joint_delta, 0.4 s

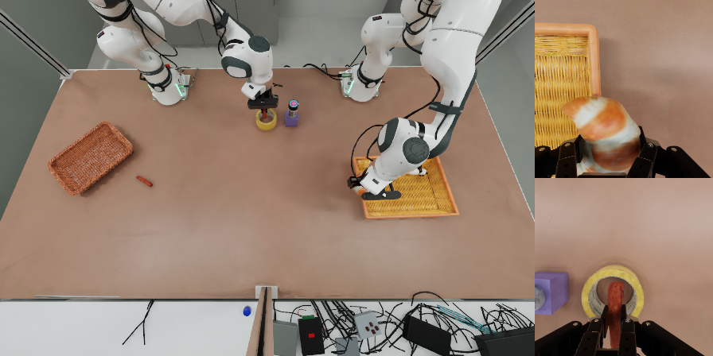R joints 34 18 37 -125 -14 140 77, 180 1 104, -3 1 -100, 6 -100 -2, 18. L joints -2 20 -12 -119 4 139 -17, 565 399 99, -3 -3 -100, 4 -100 3, 60. Camera 822 25 938, -33 -1 -94, 0 100 -1

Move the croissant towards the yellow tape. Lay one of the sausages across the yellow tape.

R564575454561430503571490 L426525498534541498392499
